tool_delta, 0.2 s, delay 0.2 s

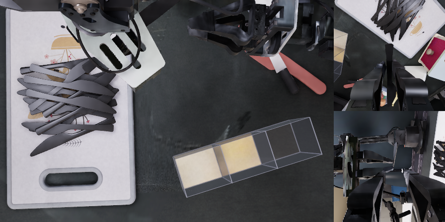R 49 488 146, -99 0 12, 0 100 0, 27. L -67 483 112, -2 100 0, -63 -2 78, 10. Camera 709, 2 100 7, 100 -2 0

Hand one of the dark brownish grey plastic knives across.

R500500500500500500499 L497496494501498501493
